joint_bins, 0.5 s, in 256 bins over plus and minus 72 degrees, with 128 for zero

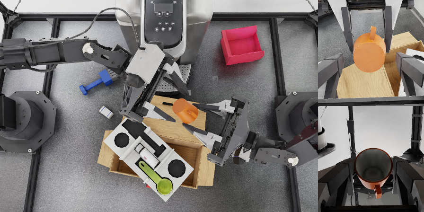R joints 31 -13 46 -100 57 -57, -35 -63 267, 42 89 -18, -90 43 0, 45. L joints 11 -5 16 -53 40 66, -19 -28 303, -37 -77 -52, -90 43 0, 61. Camera -165 1 815, 27 2 -96, 1 -100 -2

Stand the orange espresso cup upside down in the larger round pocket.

128 128 128 128 128 128 119 127 130 127 128 127 129 221
